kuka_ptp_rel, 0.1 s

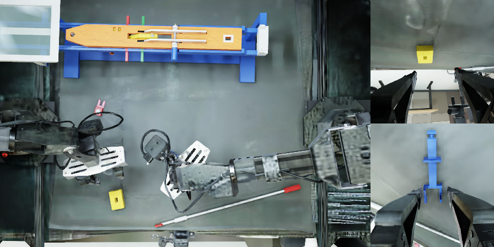R joints 10 25 -5 2 69 49, -99 -18 71, -3 0 -100, 78 -62 -2, 34. L joints -4 -11 44 -36 51 -86, -126 193 97, -48 -13 -87, 24 -97 2, 55. Camera 10 -13 839, 2 0 -100, 0 -100 0

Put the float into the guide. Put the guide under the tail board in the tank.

R: PTP_REL {A1 -0.01, A2 0.00, A3 0.02, A4 0.00, A5 0.01, A6 0.07}
R: GRIP(33.7)
L: PTP_REL {A1 -0.90, A2 0.85, A3 0.29, A4 -0.65, A5 -1.19, A6 0.69}
L: GRIP(54.6)
